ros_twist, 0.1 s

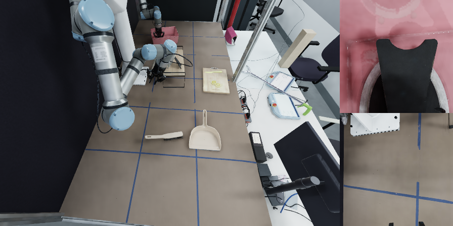R 258 -368 276, -43 -2 -90, 90 3 -43, 36. L 178 646 31, -2 16 -99, 99 14 0, 41. Camera 438 -1128 1014, -4 56 -83, 100 7 -1

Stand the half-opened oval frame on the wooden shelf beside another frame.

right_twist: {linear: {x: 0.000, y: 0.000, z: 0.000}, angular: {x: 0.00, y: 0.00, z: 0.00}}
right_gripper: {position: 0.036}
left_twist: {linear: {x: 0.002, y: -0.001, z: 0.082}, angular: {x: 0.00, y: 0.00, z: 0.00}}
left_gripper: {position: 0.001}
